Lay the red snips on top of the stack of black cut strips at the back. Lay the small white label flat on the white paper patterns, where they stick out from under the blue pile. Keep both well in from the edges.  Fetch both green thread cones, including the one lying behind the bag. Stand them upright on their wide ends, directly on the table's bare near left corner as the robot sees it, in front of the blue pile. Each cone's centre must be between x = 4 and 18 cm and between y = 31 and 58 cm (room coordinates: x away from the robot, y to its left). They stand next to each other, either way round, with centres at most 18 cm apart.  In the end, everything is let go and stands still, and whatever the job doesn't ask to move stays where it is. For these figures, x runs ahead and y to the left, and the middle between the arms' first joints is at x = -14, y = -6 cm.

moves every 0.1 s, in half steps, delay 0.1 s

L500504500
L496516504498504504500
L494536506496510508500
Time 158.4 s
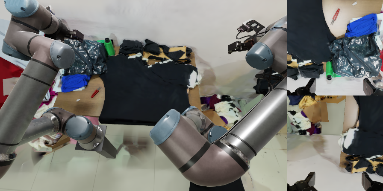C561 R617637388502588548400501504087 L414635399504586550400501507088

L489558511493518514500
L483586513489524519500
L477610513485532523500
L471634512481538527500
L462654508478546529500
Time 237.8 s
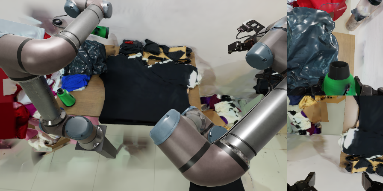C561 R617637388502588548400501504087 L409672468478596516497483598058

L519412375473468552490
L519412373473468552490
L519412373473468552490
L519412373473468552490
L519412373473468552490
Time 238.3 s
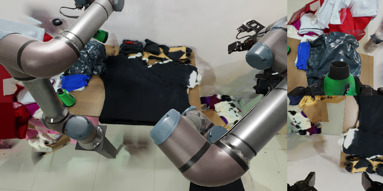C561 R617637388502588548400501504087 L412660449452587496483495598058

L519412375473468552490
L521414375473468552490
L515432405480476539490
L510452435485484527490
L506470464493490516490
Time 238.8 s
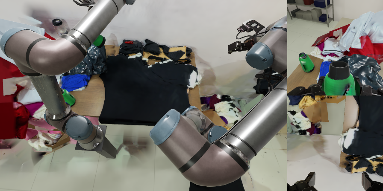C561 R617637388502588548400501504087 L415648431434571476468502595058

L503484482496496508490
L501492490
L500496496
hold
hold
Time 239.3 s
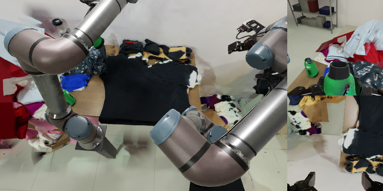C561 R617637388502588548400501504087 L416645427431567472465503594058

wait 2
L502510498498498500490
L503534488496496502490
L506570470492490506490
L509614443487486513490
L509652415481480519490
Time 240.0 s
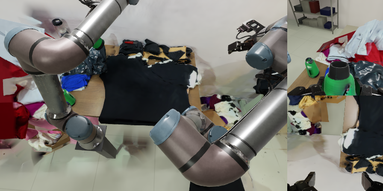C561 R617637388502588548400501504087 L416649426431565470464504593058

L504682386477476525490
L494702354474472532490
L491658378479478527490
L482660357480478531490
L471656335480478535490
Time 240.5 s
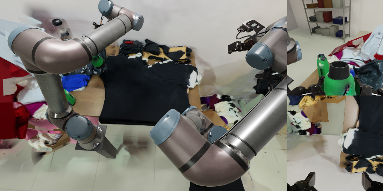C561 R617637388502588548400501504087 L416674410428553455452509587058

L457656310478476539490
L463620344482482533490
L455610334482482535490
L449594333484484535490
L445582333484484537490
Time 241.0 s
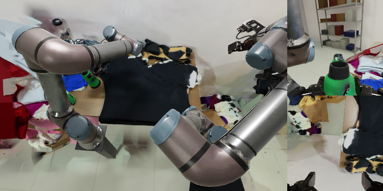C561 R617637388502588548400501504087 L411694386425534443442507581058

L445566345486486533490
L455546378489490527490
L469528418493494518490
L481516451497496512490
L491508474498498506490
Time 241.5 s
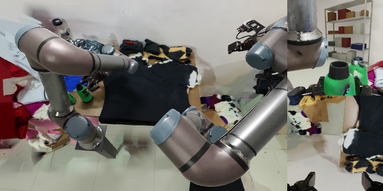C561 R617637388502588548400501504087 L404703366425519437436503577058

L495504486
L498502492
L500502496
hold
hold
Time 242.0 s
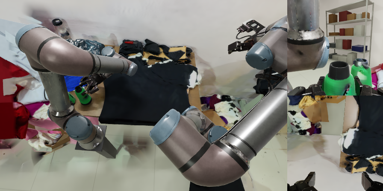C561 R617637388502588548400501504087 L403704364425517436436502576058

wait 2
L500502500
L500504500
L500506500
L500506500
L500508500
L500508500
L500508500
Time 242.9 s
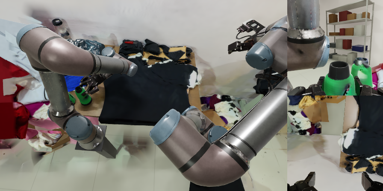C561 R617637388502588548400501504087 L403705363425517436435502576058

L500508500
L500508500
L500508500
L500508500
L500508500
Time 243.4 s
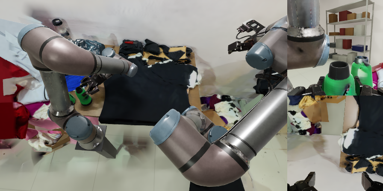C561 R617637388502588548400501504087 L403706363425517436435502576058

L500506500
L500506500
L500506500
L500506500
L500504500
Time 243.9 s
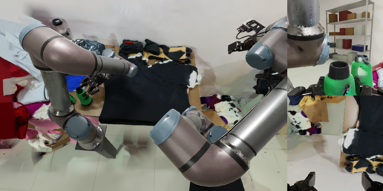C561 R617637388502588548400501504087 L403708363425517436435502576058

L500504500
L500504500
L500504500
L500504500
L500504500
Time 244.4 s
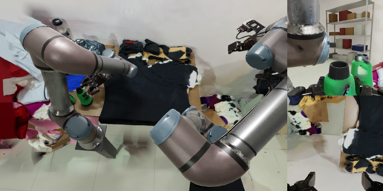C561 R617637388502588548400501504087 L403708363425517436435502576058

L500504500
L500504500
L500504500
L500504500
L500504500
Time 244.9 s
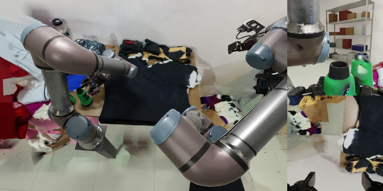C561 R617637388502588548400501504087 L403709363425517436435502576058

L500500500
hold
L500498500
L500496500
L502494500
L502492500
L502492500
L500492500
L500494502500500500530
L500496502500500500530
L500496502500500500530
L500498500500500500530
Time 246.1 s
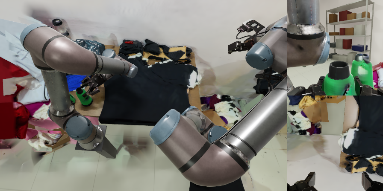C561 R617637388502588548400501504087 L403708363425517436435502576060

L500500500500500500524
L500500500500500500509
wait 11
L525472523
L553444545
L567418556509500489500
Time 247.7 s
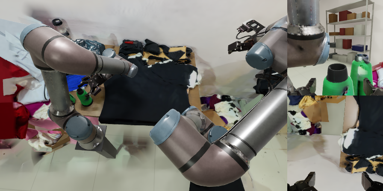C561 R617637388502588548400501504087 L404707364425517436435502576087

L573402560519500479500
L561402549528500468500
L546404537536500460500
L536410528540500456500
L527416523541500454500
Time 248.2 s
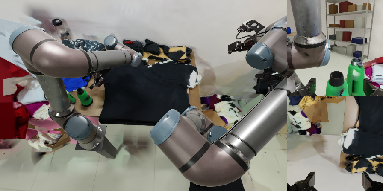C561 R617637388502588548400501504087 L413694372428532439436502577087

L525420521543500453500
L523420519543498451500
L521420519543498451500
L521420519543498451500
L517440513534500464500
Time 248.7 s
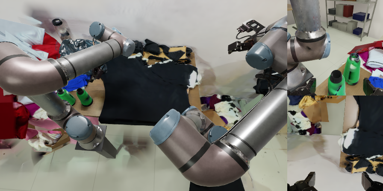C561 R617637388502588548400501504087 L417683375439561449436501577087

L511458509523500475500
L506476506513500485500
L504486502506500492500
L502492500
L502496500
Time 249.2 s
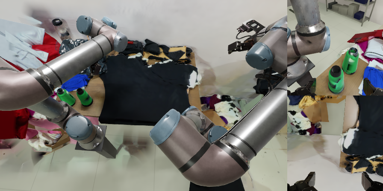C561 R617637388502588548400501504087 L419677377448573456436500577087

hold
hold
hold
hold
hold
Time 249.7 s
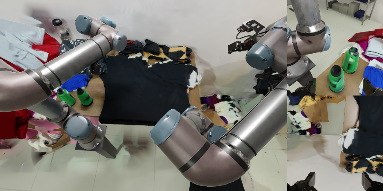C561 R617637388502588548400501504087 L419676377449574457436501577087

hold
hold
hold
hold
hold
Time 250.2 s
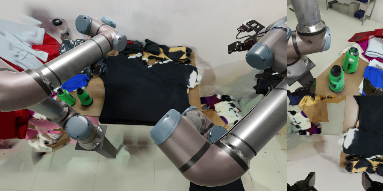C561 R617637388502588548400501504087 L419676377449574457436501577087

hold
hold
hold
hold
hold
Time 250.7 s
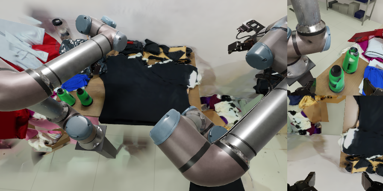C561 R617637388502588548400501504087 L419676377449574456436501577087

done
